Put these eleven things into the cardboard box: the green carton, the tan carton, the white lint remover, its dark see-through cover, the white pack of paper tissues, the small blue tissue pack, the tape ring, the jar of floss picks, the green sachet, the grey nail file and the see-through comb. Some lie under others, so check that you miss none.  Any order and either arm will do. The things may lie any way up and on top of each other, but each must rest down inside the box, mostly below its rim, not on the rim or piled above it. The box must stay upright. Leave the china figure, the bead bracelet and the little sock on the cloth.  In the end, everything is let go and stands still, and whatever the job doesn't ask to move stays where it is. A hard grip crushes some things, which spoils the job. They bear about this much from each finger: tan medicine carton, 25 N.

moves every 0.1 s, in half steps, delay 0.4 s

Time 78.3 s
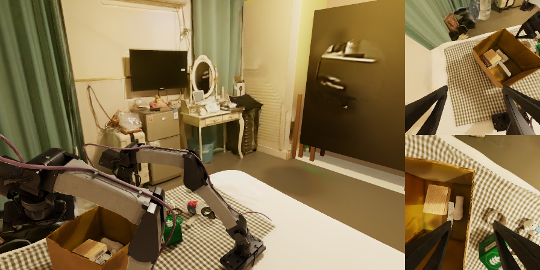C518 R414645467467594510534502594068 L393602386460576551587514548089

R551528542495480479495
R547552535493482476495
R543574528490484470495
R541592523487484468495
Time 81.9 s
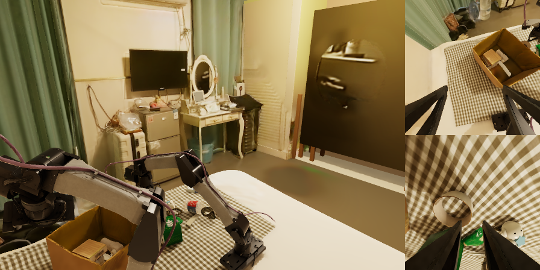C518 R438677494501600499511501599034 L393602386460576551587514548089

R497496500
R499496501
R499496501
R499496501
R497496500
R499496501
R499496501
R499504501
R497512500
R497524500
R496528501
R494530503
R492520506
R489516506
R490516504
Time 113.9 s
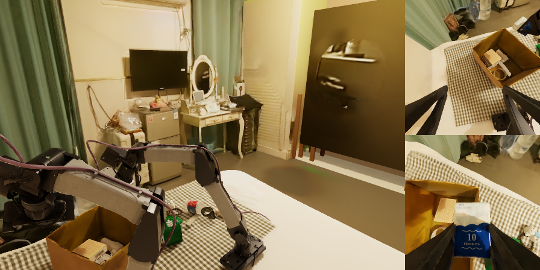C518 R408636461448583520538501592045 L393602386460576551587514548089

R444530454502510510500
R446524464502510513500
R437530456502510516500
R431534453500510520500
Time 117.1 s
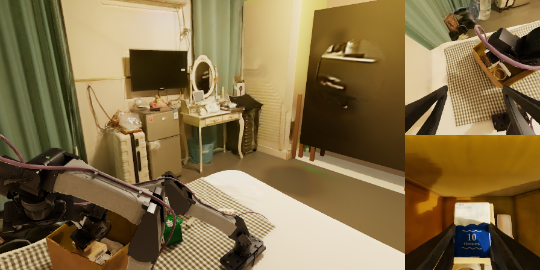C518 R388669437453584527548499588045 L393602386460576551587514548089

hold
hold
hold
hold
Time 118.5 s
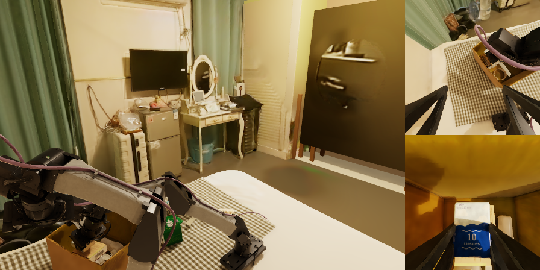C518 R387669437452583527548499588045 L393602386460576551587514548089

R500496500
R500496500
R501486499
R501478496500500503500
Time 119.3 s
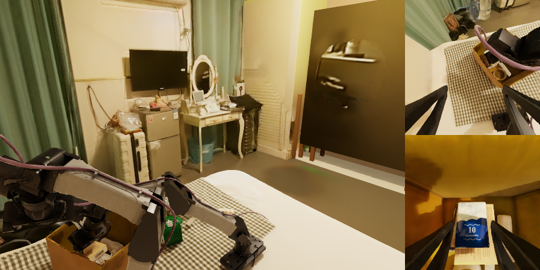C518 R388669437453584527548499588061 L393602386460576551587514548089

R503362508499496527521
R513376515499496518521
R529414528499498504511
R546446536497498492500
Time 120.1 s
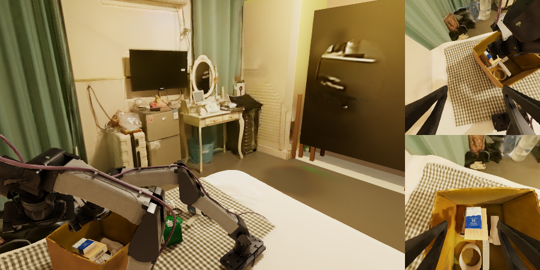C518 R390645437442578525547506588082 L393602386460576551587514548089

R577498541493496476500
R573498537493496476500
R573490546491496480500
R576492548493496482500
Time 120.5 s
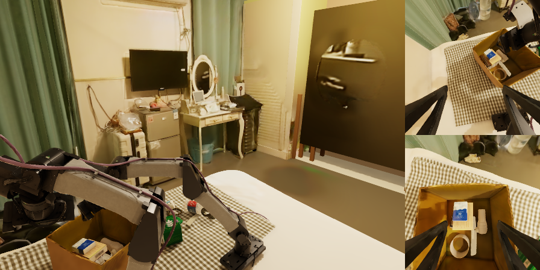C518 R399642446451583525549503587082 L393602386460576551587514548089

R577494544491494483500
R576492546491494486500
R576494546491494489500
R573496543491494489500
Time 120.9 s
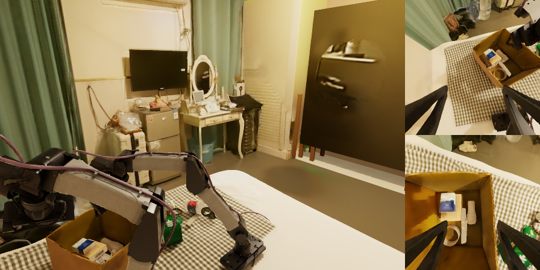C518 R409642453461589523550500586082 L393602386460576551587514548089

R573498543491494489500
R571500544490492490500
R576506546490492490500
R578512548490492490500
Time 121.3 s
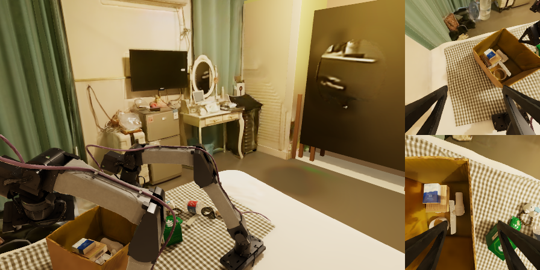C518 R421642461468593520551499586082 L393602386460576551587514548089

R576514546490492490500
R573516543490492490500
R570520543491492492500
R571524541491492492500
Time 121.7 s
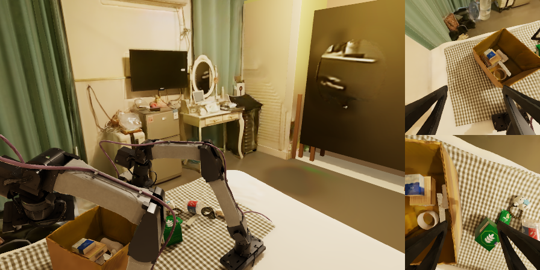C518 R433643470474595517552499586082 L393602386460576551587514548089

R568524542490492493500
R564522543491490494500
R563524542491490494500
R558522537491490494500
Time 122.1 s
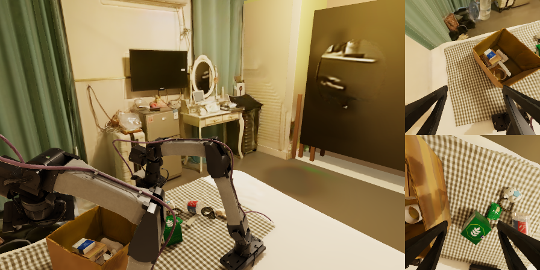C518 R445647479480597514552498585082 L393602386460576551587514548089

R558522537491490494500
R563522539491490494500
R558522535493492496500
R561522535491492497500
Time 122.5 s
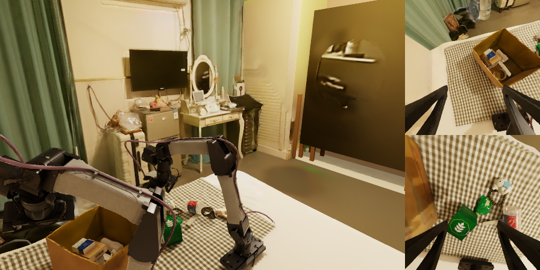C518 R456651487487599511552498585082 L393602386460576551587514548089

R561522537491492497500
R556520535491492497500
R558522535491492494500
R556526532491490494500
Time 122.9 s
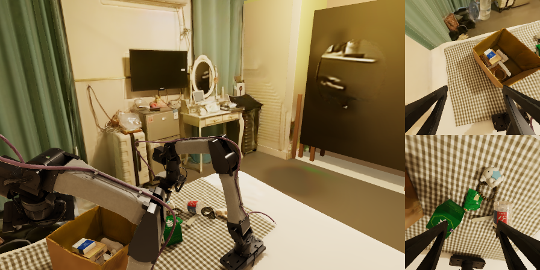C518 R467655495492599508552498585082 L393602386460576551587514548089

R557532530490490493500
R541528518490492496500
R534530514489492494500
R530532510489492494500
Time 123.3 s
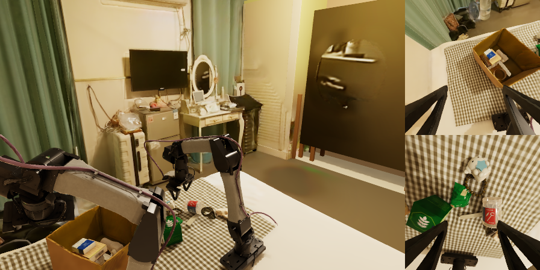C518 R476658502495600506552498585082 L393602386460576551587514548089

R531534511489494494500
R530530510489494494500
R526528505489494494500
R523528503489494494500
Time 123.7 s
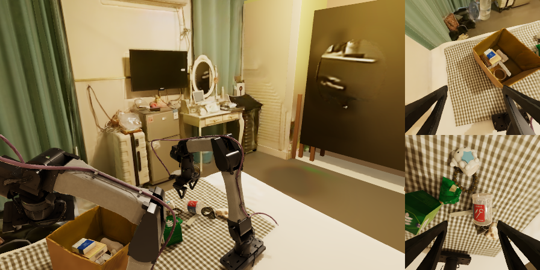C518 R482659507496600505551498586082 L393602386460576551587514548089

R520526503490496496500
R520524503490496496500
R520524503491496494500
R518524501490496496500
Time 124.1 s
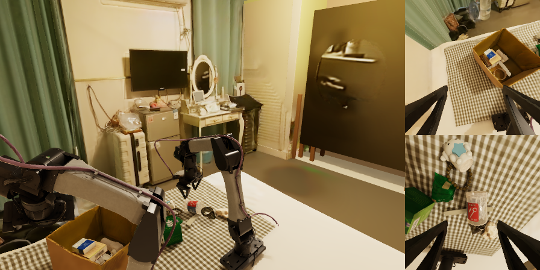C518 R486661510498600504550498586082 L393602386460576551587514548089

R513522498490498496500
R511520497491498497500
R507518496491498497500
R507518496493498499500
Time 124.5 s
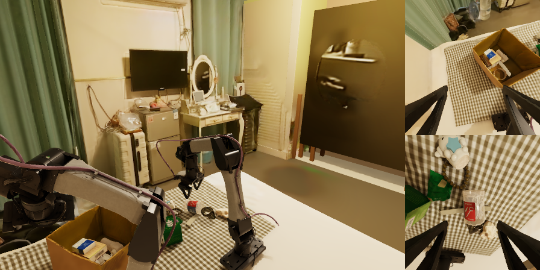C518 R488662511499600503550498587082 L393602386460576551587514548089

R507518496491498497500
R506518494491498497500
R507516493493498499500
R504508493
R504504493
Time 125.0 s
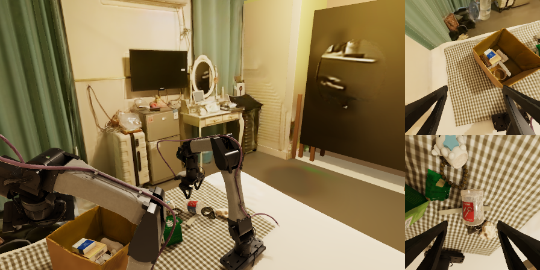C518 R489663512499600502550498587082 L393602386460576551587514548089

R501500496
hold
hold
hold
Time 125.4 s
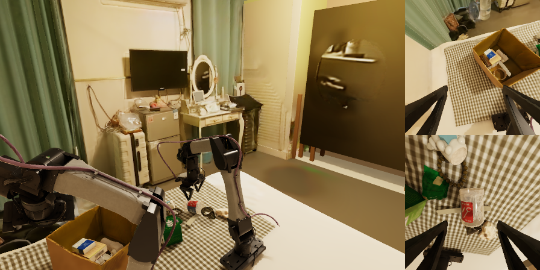C518 R490665511501600500549499587082 L393602386460576551587514548089

R501506496
R503514494
R503528497
R501536501
R496540507
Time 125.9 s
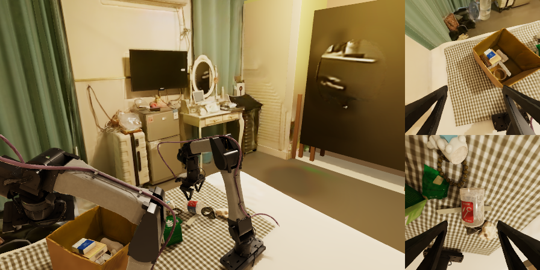C518 R490665511501600500549500587082 L393602386460576551587514548089

R493544510506498503500
R489528514507498504500
R489530514506498503500
R490530513
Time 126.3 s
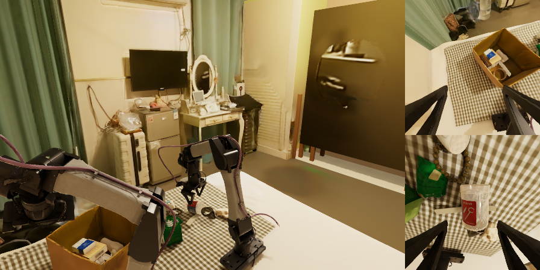C518 R492671508502600497549502587082 L393602386460576551587514548089

R493534510
R494526509
R493522510
R493518510
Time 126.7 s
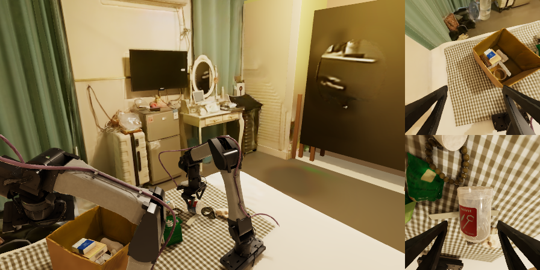C518 R491675509501600498549501587082 L393602386460576551587514548089

R494522509
R494524506
R497524506
R496520504
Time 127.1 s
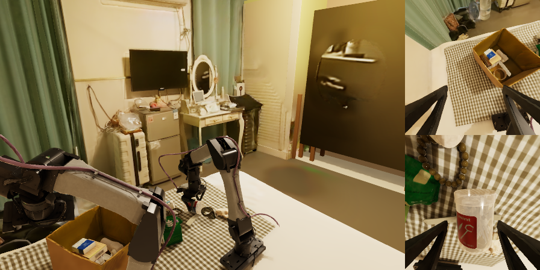C518 R491679509501600499548501587082 L393602386460576551587514548089

R496514507
R496508507
R496506507
R497506506
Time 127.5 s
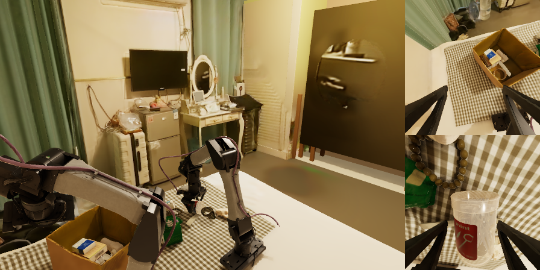C518 R491681509501600499548501588082 L393602386460576551587514548089

R496506504
R497504503
R497502503
hold
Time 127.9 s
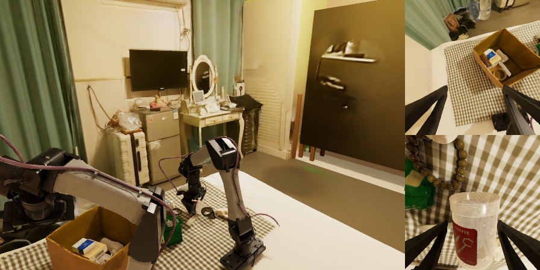C518 R491682510501600499548501588082 L393602386460576551587514548089

hold
hold
R500498503500500500495
R500498503500500500495
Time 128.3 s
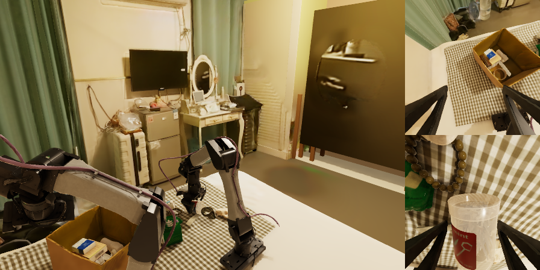C518 R491683510501600499548500588082 L393602386460576551587514548089

R499498501500500500490
R499498501501500501490
R499498501501500501490
R500498503501500501490
R499498501500500500490
R499498501500500500490
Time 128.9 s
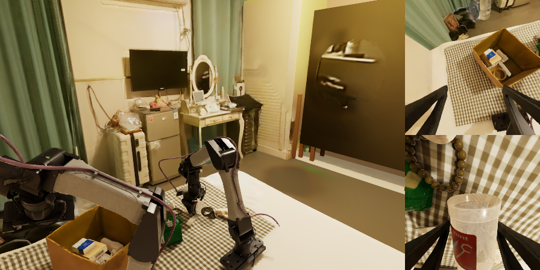C518 R491683510501600499548501588072 L393602386460576551587514548089

R500498500500500500495
R500498500500500500495
R500498500500500500495
R500498500500500500505
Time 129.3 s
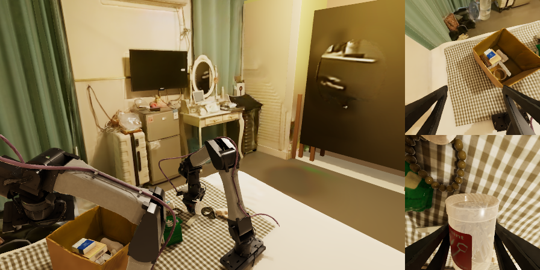C518 R491683510501600499548500588062 L393602386460576551587514548089

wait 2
R499490501
R499484501
R500466500
R501454499
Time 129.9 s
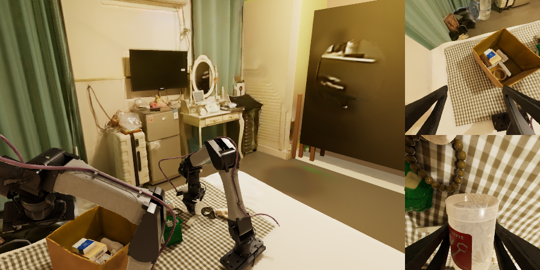C518 R491683510501600499548500588061 L393602386460576551587514548089

R498432490
R493414482
R483402466503500500500
R472398451
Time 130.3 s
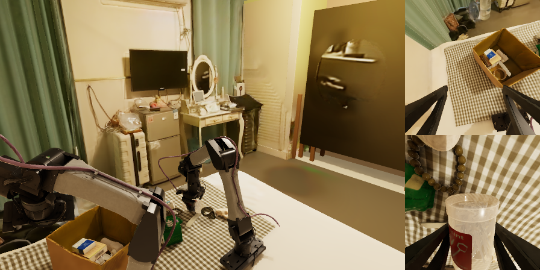C518 R490681511501600499548500588061 L393602386460576551587514548089

R461404431503504497500
R458410420501506496500
R456416416501508496500
R456416416504510496500
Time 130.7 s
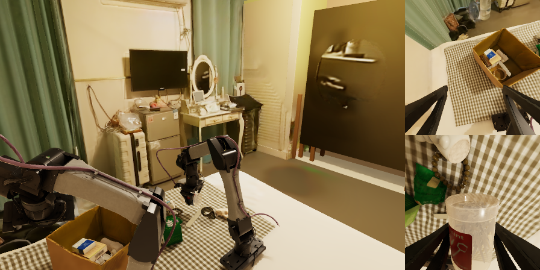C518 R487670510500600500547500588061 L393602386460576551587514548089

R458416420506512497500
R458416420506512497500
R461416420507514501500
R461418420509514506500
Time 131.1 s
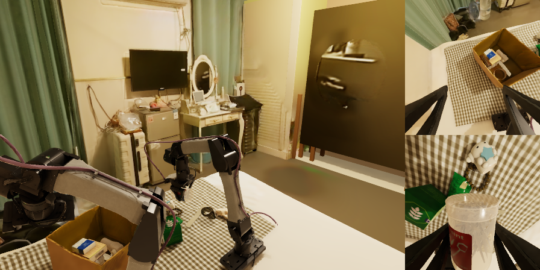C518 R477658499501600501544499590061 L393602386460576551587514548089

R461424420510514510500
R457424421512512514500
R457434427510512515500
R458444434509512517500
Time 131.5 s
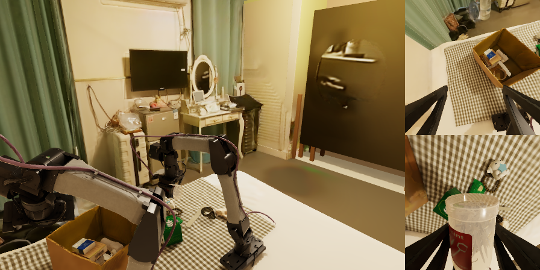C518 R466646486499600505543496590061 L393602386460576551587514548089

R468460450506514514500
R465474450506514511500
R457482447506512511500
R454490447504510510500
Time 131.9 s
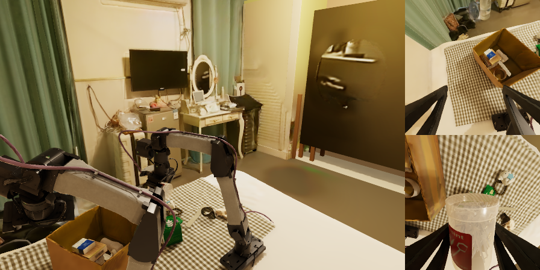C518 R457636472492599509543495590061 L393602386460576551587514548089

R447498446502510510500
R446502447502510510500
R443500447502510510500
R440502441503510511500
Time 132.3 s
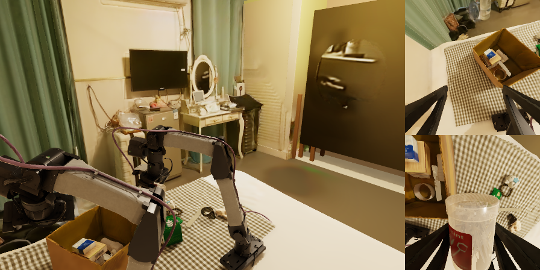C518 R451631462486598511545496589061 L393602386460576551587514548089

R437504441502510513500
R443506444500510511500
R443522450502510507500
R444536454501510504500
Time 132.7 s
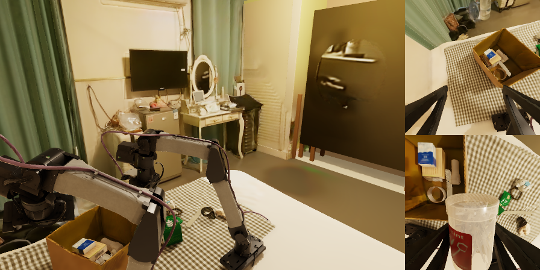C518 R443631452483598511545498589061 L393602386460576551587514548089

R459534468501510501500
R467550479503510494500
R473560488503510491500
R477558492504508490500
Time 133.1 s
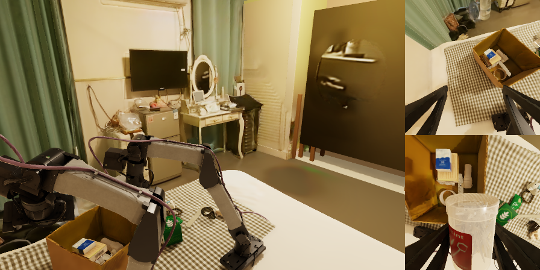C518 R435633441481598510545499589061 L393602386460576551587514548089

R486572495504506484500
R489578497504506482500
R493580502504506482500
R494586503504506482500
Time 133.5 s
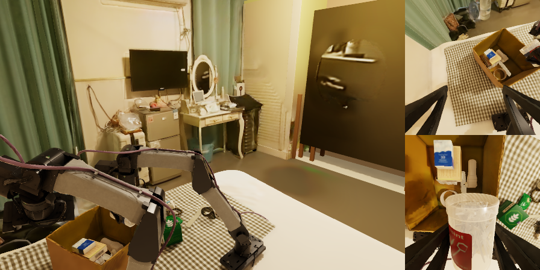C518 R431641437486599511547497588061 L393602386460576551587514548089

R497590503504506482500
R500580503504506484500
R500582503504506487500
R500576503504506490500
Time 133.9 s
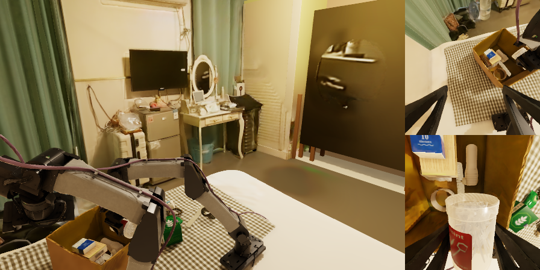C518 R430653436498599512547491588061 L393602386460576551587514548089

R499570504503504494500
R497556503503504494500
R497550503
R497544503
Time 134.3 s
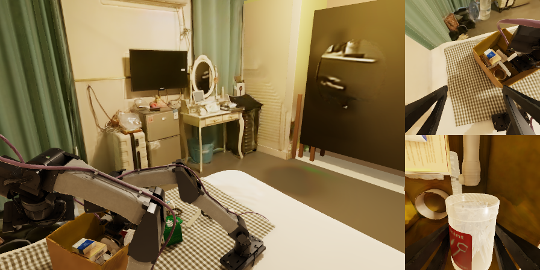C518 R430665436506599512546486588061 L393602386460576551587514548089

R500542503
R501540504
R500536503
R501534504
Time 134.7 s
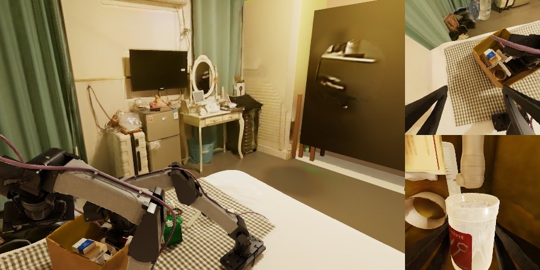C518 R429672436508599512546485587061 L393602386460576551587514548089

R503536503
R504536504
R504532504
R504526504
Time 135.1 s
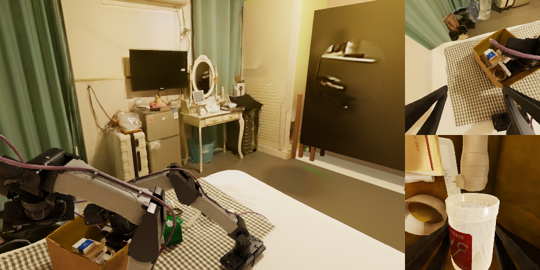C518 R429676436508599512546485587061 L393602386460576551587514548089

R504520504
R506518503
R507518504
R507516504
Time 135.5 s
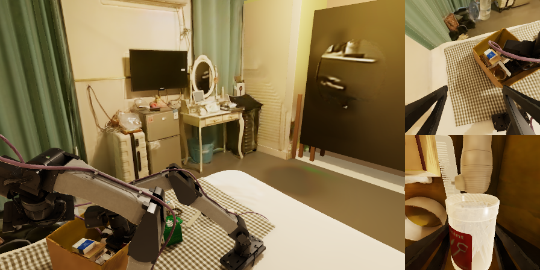C518 R429678436508599512546485587061 L393602386460576551587514548089

R504510504
R501504501
hold
hold
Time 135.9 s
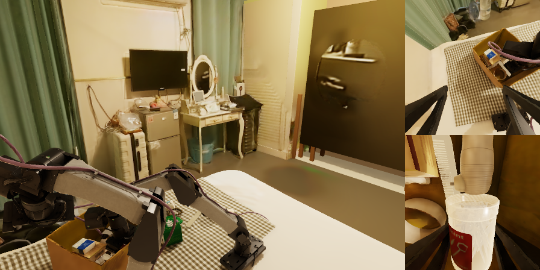C518 R429680436508599512547485587061 L393602386460576551587514548089

hold
hold
R500498500500500500514
R500498500500500500512
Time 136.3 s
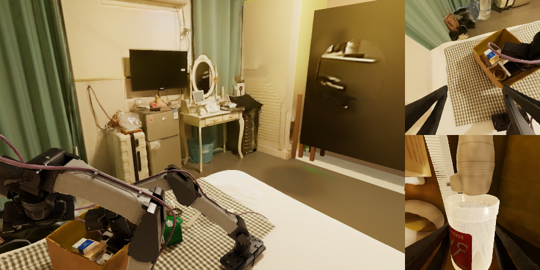C518 R430681436509599513548484586061 L393602386460576551587514548089

R500498500500500500507
hold
hold
hold
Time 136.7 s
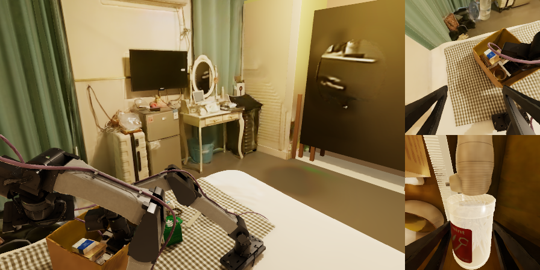C518 R430681436509599513548484586070 L393602386460576551587514548089

R500492500
R500484500
R500468500
R500450500
R499424499500500506500
R503406500499500507500
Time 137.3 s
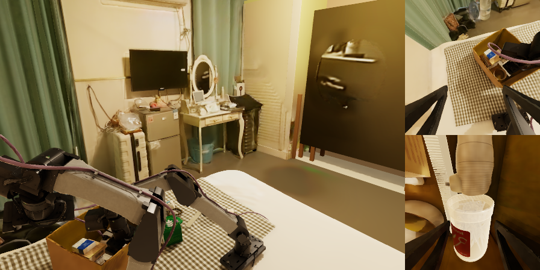C518 R430681437509599514548484586073 L393602386460576551587514548089

R506384500499498513500
R503362500499498521500
R503340500498498531500
R503330500499496538500
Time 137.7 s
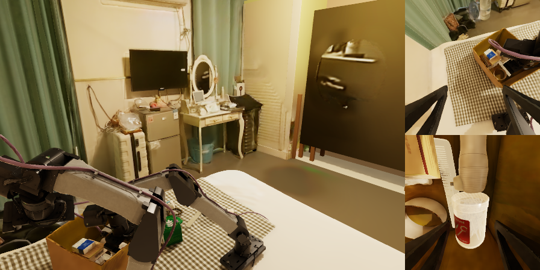C518 R429676436509599514548484586073 L393602386460576551587514548089

R510338504498500540516
R516352510498502537516
R530380524495512528509
R540402536495520523500
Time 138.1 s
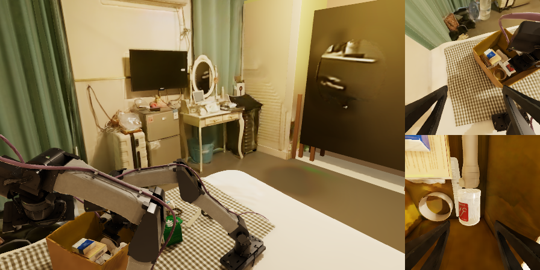C518 R428660437500599513549489586073 L393602386460576551587514548089

R556432549490530513500
R569454558489536506500
R556470543489530503500
R556478540487530504500
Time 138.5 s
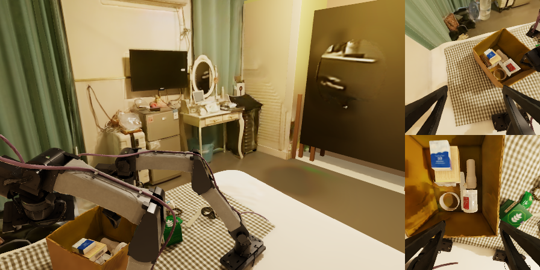C518 R431641438485598512552498586089 L393602386460576551587514548089

R559480540486532506500
R554480536486530506500
R550482543486534506500
R551494542486534503500
